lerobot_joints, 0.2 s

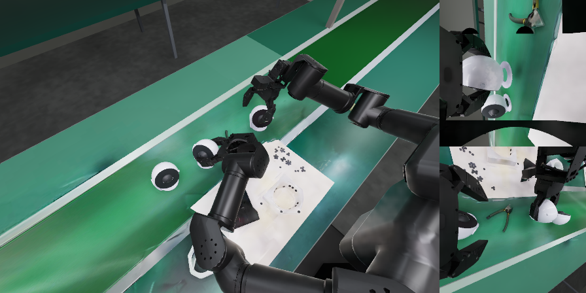R joints -53 -29 41 -90 22 53 91, 567 -119 126, 11 41 -91, 98 -17 4, 108. L joints -60 31 -73 -97 -83 -11 -89, 589 145 92, 76 32 -57, -33 94 9, 92. Camera 232 367 807, 39 -35 -85, -67 -75 0
{"right_j1.pos": -52.9, "right_j2.pos": -29.0, "right_j3.pos": 40.7, "right_j4.pos": -90.2, "right_j5.pos": 21.6, "right_j6.pos": 52.7, "right_j7.pos": 91.3, "right_grip.pos": 100, "left_j1.pos": -60.3, "left_j2.pos": 31.5, "left_j3.pos": -73.0, "left_j4.pos": -97.3, "left_j5.pos": -83.1, "left_j6.pos": -10.7, "left_j7.pos": -88.9, "left_grip.pos": 85}

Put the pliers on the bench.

{"right_j1.pos": -54.3, "right_j2.pos": -27.0, "right_j3.pos": 45.0, "right_j4.pos": -86.5, "right_j5.pos": 22.7, "right_j6.pos": 47.4, "right_j7.pos": 91.7, "right_grip.pos": 100, "left_j1.pos": -60.3, "left_j2.pos": 31.5, "left_j3.pos": -73.0, "left_j4.pos": -97.3, "left_j5.pos": -83.1, "left_j6.pos": -10.7, "left_j7.pos": -88.9, "left_grip.pos": 47}
